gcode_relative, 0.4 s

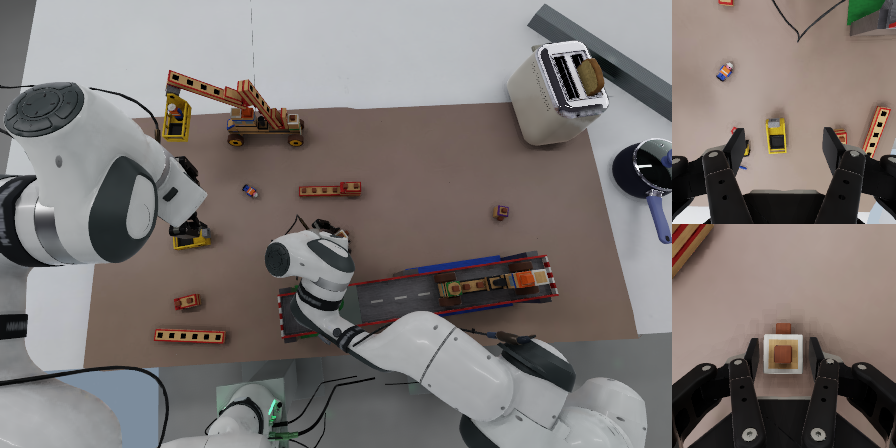R 497 107 23, 28 -41 -87, -83 -56 0, 47. L 506 396 337, 0 0 -100, -100 -7 0, 68. Camera 324 140 934, 23 -2 -97, -5 -100 1

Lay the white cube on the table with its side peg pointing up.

T1 G91 G1 X1.2 Y-1.1 Z7.7 A12.1 B7.9 C0.9 S57.5
T2 G91 G1 X0.0 Y0.0 Z0.0 A0.0 B0.0 C0.0 S68.3
